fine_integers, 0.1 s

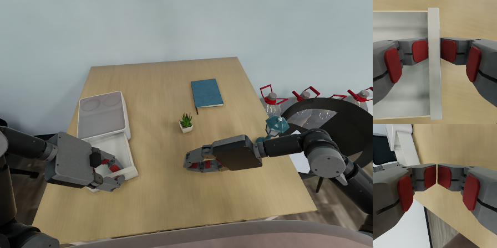R 370 -38 73, 20 79 -58, -15 -56 -82, 6. L 369 210 43, 10 -42 -90, -97 -23 0, 9. Base. Head -7 52. Camera 77 -9 697, 61 -7 -79, -12 -99 0
37028,-3778,7343,-21716,2777,-1389,562,36853,20960,4309,22143,-17517,4978,945,0,0,0,-1208,8990

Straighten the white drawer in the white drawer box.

37030,-3774,7346,-21694,2791,-1397,541,37402,21698,4332,21819,-17860,4914,849,-1,1,-3,-1198,8981
